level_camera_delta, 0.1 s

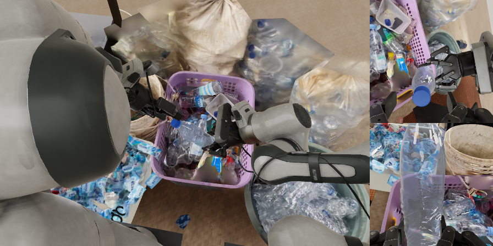R 76 830 345, -63 77 12, 17 -1 99, 51. L -41 698 371, 70 70 -12, 62 -69 -38, 79. Camera 1287, 0 89 45, 100 0 0

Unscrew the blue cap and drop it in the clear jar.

R500500500499501500460 L511519493500500501501
